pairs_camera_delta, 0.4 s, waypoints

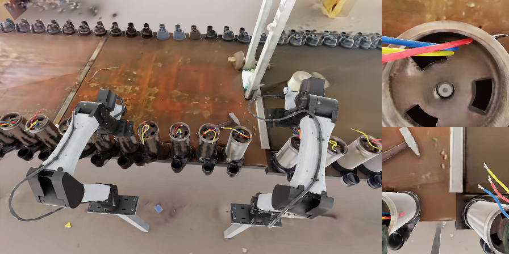R 343 -21 742, 3 11 99, 100 4 -4, 98. L -307 23 851, 3 30 95, 100 6 -6, 98. Camera 903, 0 -57 -82

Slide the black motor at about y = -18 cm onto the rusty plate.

R: position x=+0 y=+0 z=+0 | L: position x=-1 y=-4 z=+23 rotation rx=-0.1 ry=-1.0 rz=+0.1 grip=+1
